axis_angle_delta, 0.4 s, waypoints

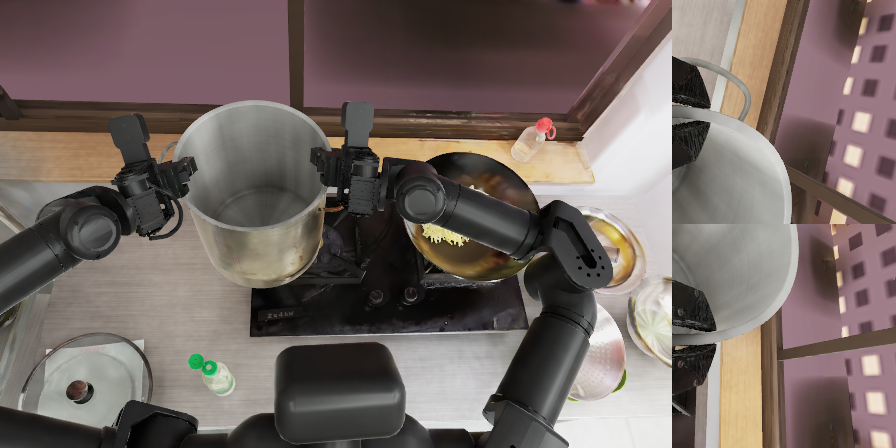R 589 -12 529, 73 20 -65, 10 -98 -18, 12. L 558 277 527, 75 -1 -66, 15 -97 19, 12. Camera 0 37 1347, 46 -7 -89, -3 -100 7

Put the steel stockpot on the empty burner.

right position: 0.6 -2.5 1.3; rotation: 0.37 -0.66 -0.65 2.3; gripper: 0.0
left position: 1.2 -2.8 1.2; rotation: -0.10 -0.84 -0.53 2.2; gripper: 0.0
